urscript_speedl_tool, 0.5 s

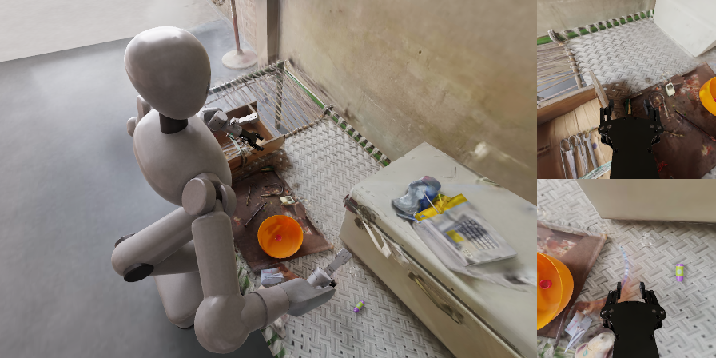R 247 1075 315, 36 87 34, 67 1 -74, 42. L -35 961 958, 78 62 5, 7 0 -100, 68. Camera 1181, 0 80 60, 100 -1 0

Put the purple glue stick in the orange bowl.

speedl(in_tool([-0.008, 0.117, 0.026, 0.00, -0.03, 0.00]), a=5) # right
rq_move(99) # right
speedl(in_tool([0.000, 0.000, 0.000, 0.00, 0.00, 0.00]), a=5) # left
rq_move(0) # left
